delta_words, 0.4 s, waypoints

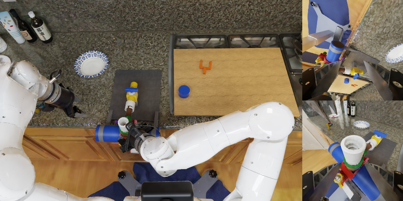R -149 878 347, -47 69 56, 76 0 65, 63. L -335 828 438, 29 95 15, -44 -2 90, 65. Camera 1031, -6 87 49, 100 7 0

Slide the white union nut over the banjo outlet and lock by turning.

R right 9 up 16 near 10 tipaway 0 L right 0 close 1
